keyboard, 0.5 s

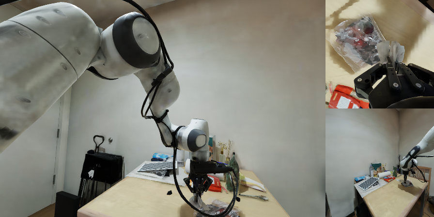R 164 347 609, -1 100 3, -99 0 -16, 10. Camera 422, 0 -8 100, 100 -3 0

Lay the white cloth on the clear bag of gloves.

> d57 s10 q10 x10
